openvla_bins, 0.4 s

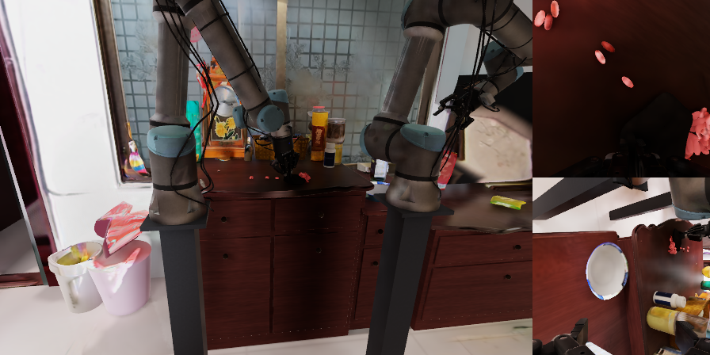R 724 -223 1125, -74 62 26, -66 -73 -17, 88. L 84 0 1036, 17 89 42, 79 -37 48, 9. Camera 445, 1 -95 -30

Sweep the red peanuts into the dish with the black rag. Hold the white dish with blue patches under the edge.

128 128 128 128 128 128 255 146 126 134 128 129 128 0
